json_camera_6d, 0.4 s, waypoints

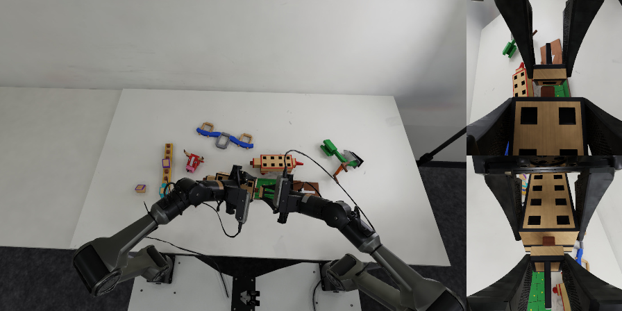R 100 115 786, -72 -14 68, 14 -99 -5, 31. L 54 105 796, 73 6 68, -15 99 7, 63. Camera 996, -1 -48 -88
{"right": {"position": [0.100, 0.115, 0.786], "rotation": [-0.683, -0.057, -0.728, 0.138, -0.989, -0.052], "gripper": 0.031}, "left": {"position": [0.054, 0.105, 0.796], "rotation": [0.669, 0.157, -0.727, -0.154, 0.985, 0.071], "gripper": 0.063}}

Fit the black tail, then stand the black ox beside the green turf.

{"right": {"position": [0.097, 0.112, 0.784], "rotation": [-0.685, -0.058, -0.726, 0.144, -0.988, -0.058], "gripper": 0.000}, "left": {"position": [0.054, 0.105, 0.796], "rotation": [0.669, 0.157, -0.727, -0.154, 0.986, 0.071], "gripper": 0.022}}
